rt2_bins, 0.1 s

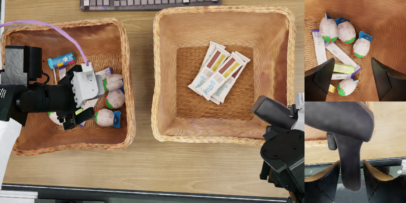R 205 -192 236, 40 -3 -92, -7 -100 0, 40. L 302 221 136, 6 -60 -80, -94 -30 16, 65. Camera 286 -11 855, 3 11 -99, 2 -99 -11

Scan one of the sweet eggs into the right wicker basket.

0 128 128 128 128 128 128 255 128 128 128 128 128 128 49
